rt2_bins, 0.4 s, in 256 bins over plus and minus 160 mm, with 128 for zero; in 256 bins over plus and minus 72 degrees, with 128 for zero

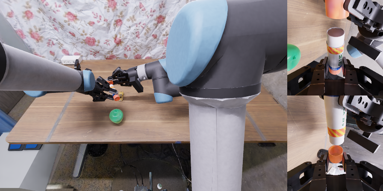R 547 195 174, 12 92 -36, -16 38 91, 25. L 448 180 173, -12 -93 -35, 18 -37 91, 25. Camera 11 37 620, 69 0 -72, -2 -100 -1

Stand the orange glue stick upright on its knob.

0 120 96 121 118 153 125 254 115 158 124 136 102 122 254
